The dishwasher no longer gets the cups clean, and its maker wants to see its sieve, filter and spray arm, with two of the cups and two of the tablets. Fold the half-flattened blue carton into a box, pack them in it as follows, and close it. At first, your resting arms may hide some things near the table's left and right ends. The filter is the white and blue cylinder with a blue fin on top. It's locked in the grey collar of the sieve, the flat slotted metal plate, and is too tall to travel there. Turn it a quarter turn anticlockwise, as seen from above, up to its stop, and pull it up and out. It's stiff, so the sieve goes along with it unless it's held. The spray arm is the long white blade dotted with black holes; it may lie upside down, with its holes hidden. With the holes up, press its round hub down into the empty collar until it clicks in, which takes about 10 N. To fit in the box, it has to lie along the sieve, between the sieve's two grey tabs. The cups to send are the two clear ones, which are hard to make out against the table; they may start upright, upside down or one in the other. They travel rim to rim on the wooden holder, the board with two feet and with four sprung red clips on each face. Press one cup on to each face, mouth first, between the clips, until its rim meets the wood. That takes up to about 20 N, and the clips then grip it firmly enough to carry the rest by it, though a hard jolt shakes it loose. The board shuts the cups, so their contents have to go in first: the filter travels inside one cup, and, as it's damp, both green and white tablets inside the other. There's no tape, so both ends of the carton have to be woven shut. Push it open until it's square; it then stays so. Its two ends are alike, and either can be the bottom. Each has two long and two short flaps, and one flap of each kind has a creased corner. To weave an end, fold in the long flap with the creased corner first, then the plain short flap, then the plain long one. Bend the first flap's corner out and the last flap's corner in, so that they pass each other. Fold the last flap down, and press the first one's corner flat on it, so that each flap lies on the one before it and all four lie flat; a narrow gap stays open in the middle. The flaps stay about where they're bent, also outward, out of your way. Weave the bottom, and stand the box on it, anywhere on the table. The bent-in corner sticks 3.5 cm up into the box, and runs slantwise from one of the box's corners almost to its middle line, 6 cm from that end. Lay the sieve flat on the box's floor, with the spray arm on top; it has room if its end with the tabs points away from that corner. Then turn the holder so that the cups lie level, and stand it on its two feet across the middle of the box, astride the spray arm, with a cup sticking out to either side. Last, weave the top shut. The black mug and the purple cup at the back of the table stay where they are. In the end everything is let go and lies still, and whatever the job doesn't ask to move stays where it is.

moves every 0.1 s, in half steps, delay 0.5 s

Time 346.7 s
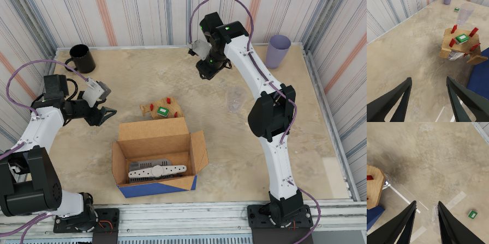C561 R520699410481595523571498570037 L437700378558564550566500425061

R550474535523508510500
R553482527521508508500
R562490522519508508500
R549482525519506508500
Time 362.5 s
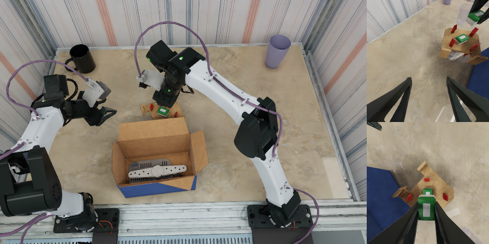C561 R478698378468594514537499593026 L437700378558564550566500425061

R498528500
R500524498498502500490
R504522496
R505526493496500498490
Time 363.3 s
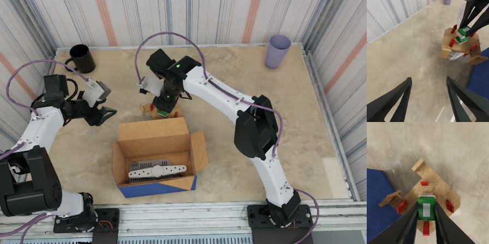C561 R478706379468594514538499593026 L437700378558564550566500425061

R505510493
R505510493
R505506493
R507508493
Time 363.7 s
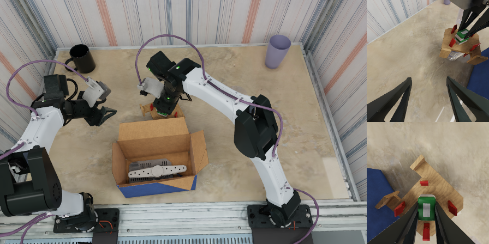C561 R478708379469594513538500593026 L437700378558564550566500425061

R505506493
R505506493
R505506493
R505506493
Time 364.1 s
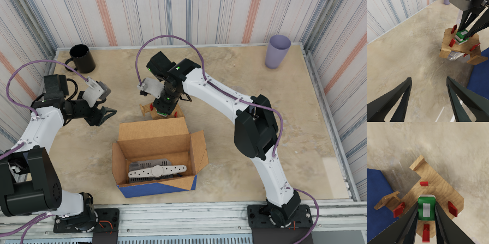C561 R478708379468594513538500593026 L437700378558564550566500425061

R505506493
R503506494
R503506494
R503506494
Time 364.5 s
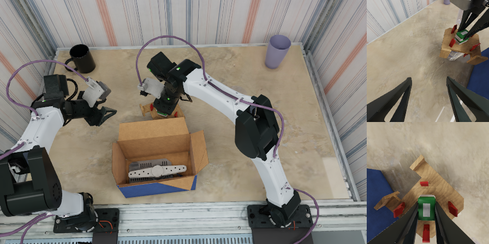C561 R478708379468594513538500593026 L437700378558564550566500425061

R504506496
R504506496
R504506496
R504506496
R504506498
R504506498
R504504498
R504504498
R504504498
R504504498
R504504498498500496514
R504504498498500496513
R502504500500500498509
R489496511504500504500
R483492516509500507500
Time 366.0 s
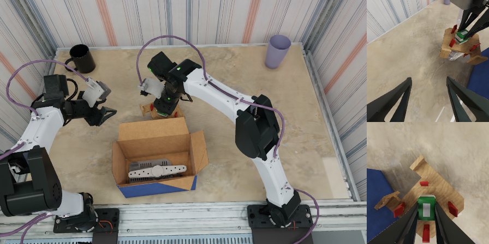C561 R478708379467594513538500593026 L437700378558564550566500425061

R483490516509500507500
R483488516509500507500
R485488516507500507500
R491480509504500504500
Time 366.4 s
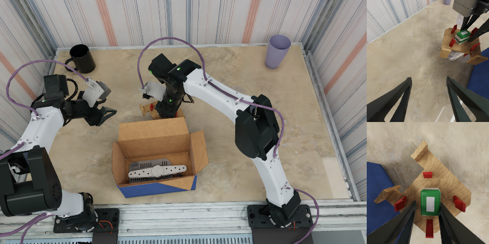C561 R481711376472596509538503592037 L437700378558564550566500425061

R496470502
R498460500
R501454494
R505454491
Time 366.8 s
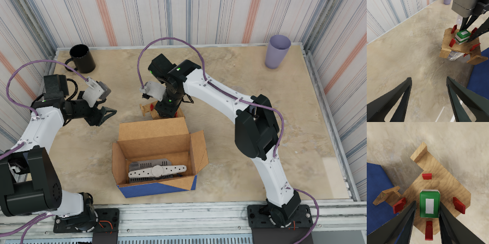C561 R480710377471595510538502593037 L437700378558564550566500425061

R507456489
R513458485493500495500
R516460482491500493500
R523464484493502491500
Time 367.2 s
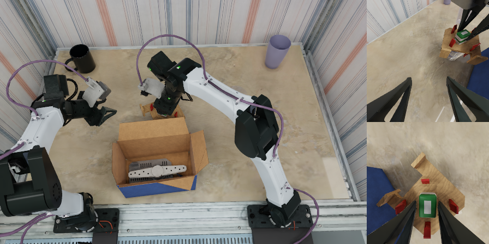C561 R478705378468594512538501593037 L437700378558564550566500425061

R527468487493504491500
R538480496493508491500
R549488509495514490500
R572502515493520487500
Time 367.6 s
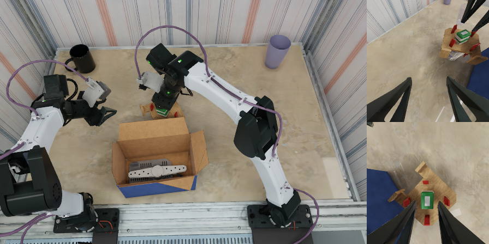C561 R478699379467594513538500593037 L437700378558564550566500425061

R593506525492528483500
R611510525492534481500
R588496511496526484500
R587482505497526486500
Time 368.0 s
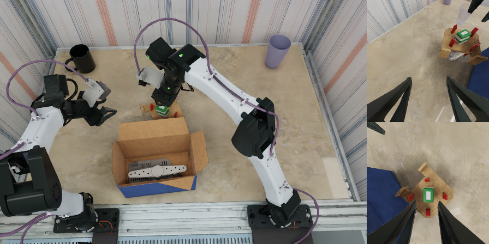C561 R480695378469594512539501592037 L437700378558564550566500425061

R589468507499526488500
R603466510499530486500
R593468505499528488500
R597474505499528486500
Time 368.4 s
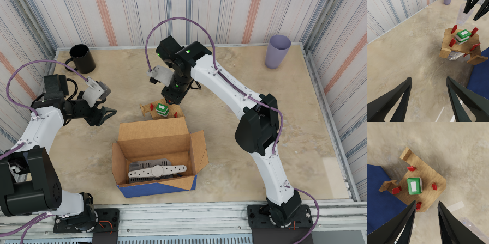C561 R491702383477597509549503587037 L437700378558564550566500425061

R599476502496528484500
R609478503494532482500
R591474501496526484500
R594476499496528482500
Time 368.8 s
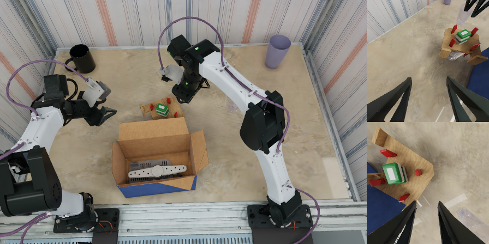C561 R501703387483598509558502582037 L437700378558564550566500425061

R596478497496528482500
R608482499494530480500
R592478495494526482500
R594476497494526484500
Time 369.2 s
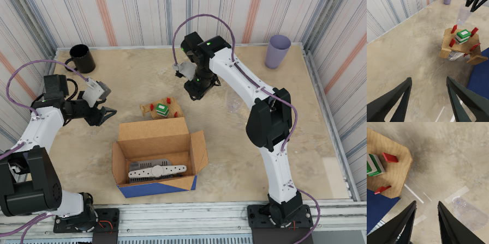C561 R513704391490599508568501573037 L437700378558564550566500425061

R586480496494526484500
R582482496494524484500
R570482493495522486500
R558490494497518488500
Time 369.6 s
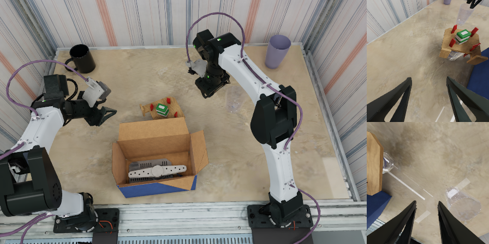C561 R523706393496600507575499566037 L437700378558564550566500425061

R544498496497514490500
R534500495497512490500
R529506491497510490500
R527514489495508490500
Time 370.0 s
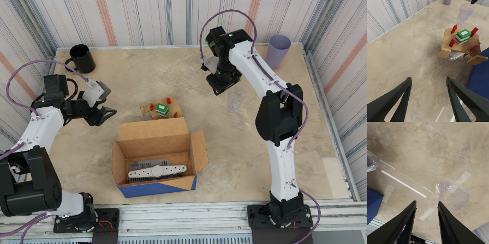C561 R533706395500600505581497559037 L437700378558564550566500425061

R525518489495508492500
R523514492497508492500
R523514494497508492500
R522512496497508492500
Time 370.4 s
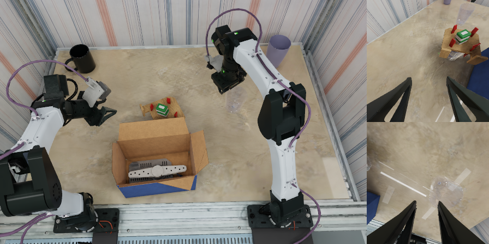C561 R535707396501600504583497556037 L437700378558564550566500425061

R522510496497506494500
R522506496497506492500
R523506494497506492500
R522502494497506492500
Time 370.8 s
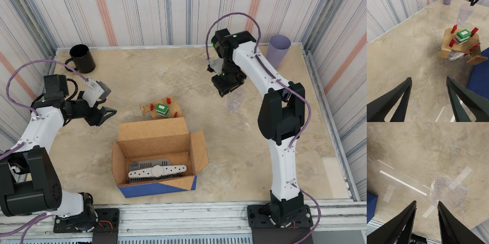C561 R536710395502600503583497556037 L437700378558564550566500425061

R522504494497506492500
R521502492497506492500
R519502492497506494500
R515500492498506496500
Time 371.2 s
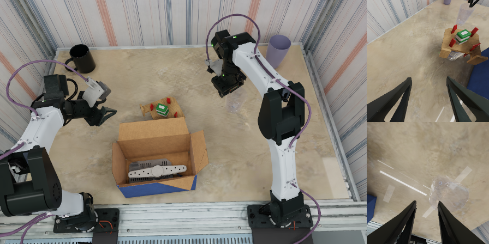C561 R536710395502600503583497556037 L437700378558564550566500425061

R510496495
R504494496
R501492494
R499494494
R499494494
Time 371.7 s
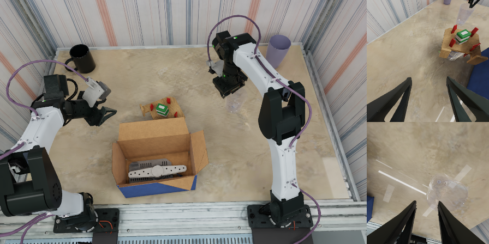C561 R538712395504600502584495554037 L437700378558564550566500425061

R499494494
R500494496
R500494496
R500494498
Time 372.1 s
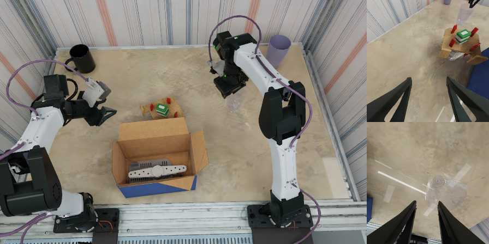C561 R539712395505600502585495553037 L437700378558564550566500425061

R498494498
R498494500
R498494500
R498494500
R496504504504498502500
R493514509506498501500
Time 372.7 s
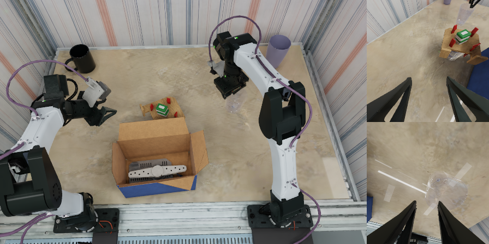C561 R539712394505600501585495553037 L437700378558564550566500425061

R493524511506498501500
R492530519508498503500
R492530521510500503500
R492528521510500503500
R490522523510500503500
R492516523510500503500
R494514519510500503500
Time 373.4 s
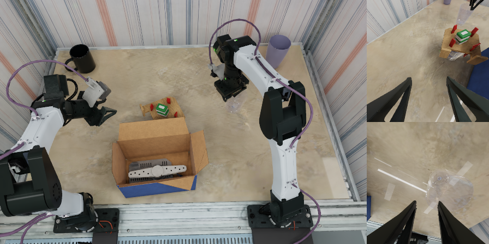C561 R539715393506600499585496553037 L437700378558564550566500425061

R495518515506500501500
R497516512506500501500
R494510517508500503500
R495510515506500501500
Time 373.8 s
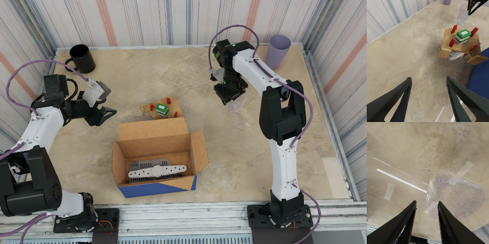C561 R539719393506600499585496553037 L437700378558564550566500425061

R494504517508500503500
R494502517508498503500
R494502517508498503500
R494500517508498503500
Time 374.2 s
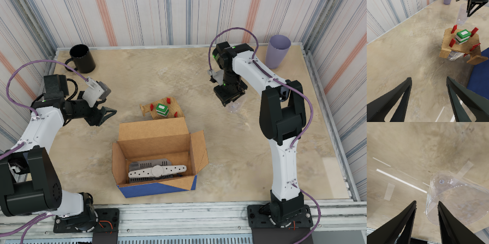C561 R540722392506600498585496553037 L437700378558564550566500425061

R493498515506498501500
R495498511
R497498506
R499498506
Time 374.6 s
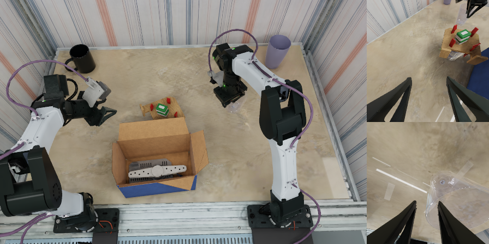C561 R539722392506600499585496553037 L437700378558564550566500425061

R500498504
R500498504
R500498504
hold
